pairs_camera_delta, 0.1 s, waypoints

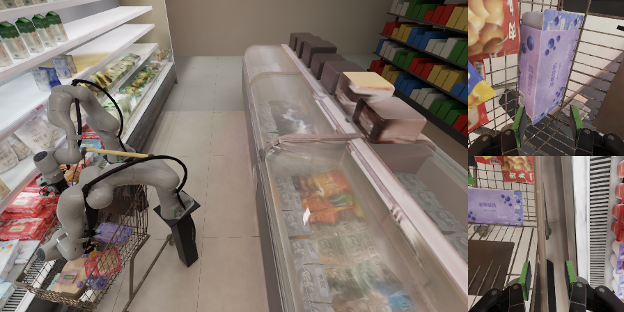R -1048 265 1459, 0 78 63, -100 -5 6, 46. L -871 528 1470, 26 11 96, -4 -99 12, 58. Camera 1426, 0 -78 -62

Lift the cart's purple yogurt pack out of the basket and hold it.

R: position x=+1 y=+1 z=+0 rotation rx=+0.1 ry=+0.2 rz=-0.3 grip=-40 | L: position x=+0 y=+0 z=+0 rotation rx=+0.1 ry=-0.1 rz=-0.1 grip=-1
